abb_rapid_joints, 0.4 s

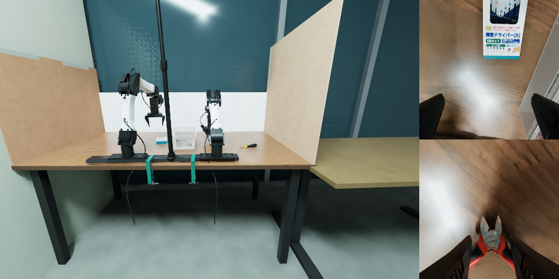R joints 4 136 108 -67 0 -38, 433 -227 21, -8 -1 -100, 66 -75 -5, 41. L joints -14 102 86 -71 -1 -26, 331 180 151, 6 1 -100, 24 -97 0, 91. Camera -893 -193 369, 97 -2 -26, -2 -100 0
T_ROB_R: MoveAbsJ [3.9,135.9,107.7,-67.0,0.3,-38.4], vmax, fine, tool0;
T_ROB_R: g_MoveTo 41.5;
T_ROB_L: MoveAbsJ [-13.8,101.9,86.1,-71.5,-1.3,-26.3], vmax, fine, tool0;
T_ROB_L: g_MoveTo 91.2;

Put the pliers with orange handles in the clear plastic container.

T_ROB_R: MoveAbsJ [3.9,133.6,113.1,-71.0,0.5,-38.1], vmax, fine, tool0;
T_ROB_R: g_MoveTo 0.0;
T_ROB_L: g_MoveTo 92.4;
